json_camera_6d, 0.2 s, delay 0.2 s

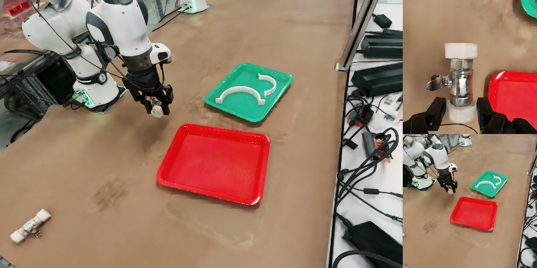R -152 -81 791, 12 65 75, 97 10 -24, 43. Camera 642, -12 -65 -75
{"arm": {"position": [-0.152, -0.081, 0.791], "rotation": [0.232, -0.752, 0.616, 0.965, 0.100, -0.242], "gripper": 0.043}}

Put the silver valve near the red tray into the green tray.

{"arm": {"position": [-0.044, -0.118, 0.803], "rotation": [0.276, -0.747, 0.605, 0.954, 0.137, -0.267], "gripper": 0.003}}
